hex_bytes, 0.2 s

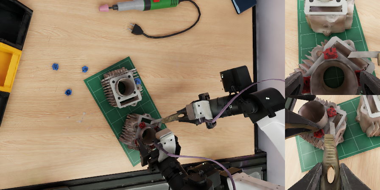R 337 588 -58, -64 74 -23, -20 14 97, 23. L 239 612 -122, -24 74 63, 93 0 36, 70. Camera 714, 33 94 1, 94 -33 0

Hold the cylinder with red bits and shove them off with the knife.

800800800800800800D117FF8037FA7FA8037FA5EF
